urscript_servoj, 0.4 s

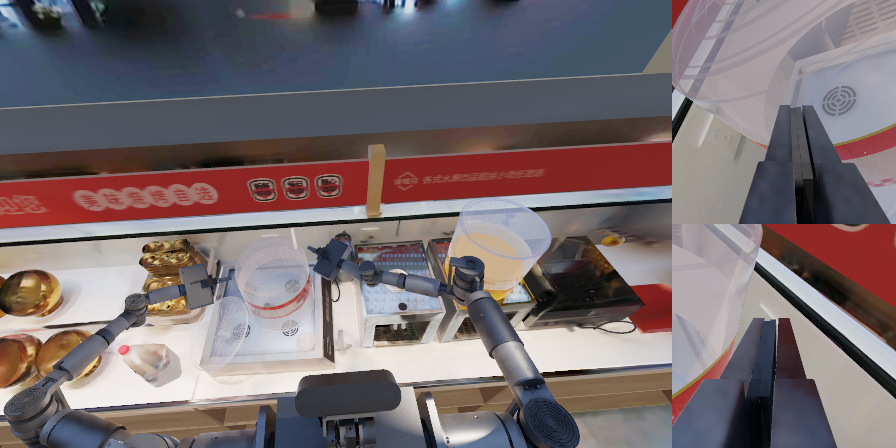R joints -11 90 -7 -61 -17 14 82, 703 93 409, 65 75 -14, 74 -57 36, 0. L joints 0 19 21 -87 13 -38 -49, 581 414 409, 50 -76 -43, -80 -21 -57, 0. Camera -79 12 1380, 69 -2 -73, -6 -100 -3
servoj([-0.1859, 1.5768, -0.1278, -1.0692, -0.2913, 0.2489, 1.4263]) # right
rq_move(255) # right
servoj([-0.0040, 0.3369, 0.3694, -1.5205, 0.2336, -0.6559, -0.8591]) # left
rq_move(255) # left

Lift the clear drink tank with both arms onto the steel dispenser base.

servoj([-0.3516, 1.5125, -0.0435, -1.3791, -0.2715, 0.6254, 1.4074]) # right
servoj([0.2349, 0.4764, 0.2954, -1.3025, -0.2220, -0.7016, -0.7724]) # left
